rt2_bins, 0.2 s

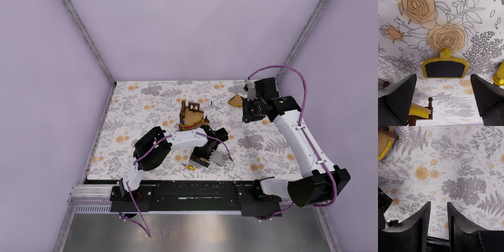R 301 -241 224, 55 12 -82, 20 -98 0, 24. L 204 -17 20, 2 3 -100, -89 45 0, 80. Camera -121 10 858, 51 2 -86, 1 -100 -2

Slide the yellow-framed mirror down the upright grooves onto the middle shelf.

0 128 128 128 128 128 128 178 128 128 128 128 128 128 9
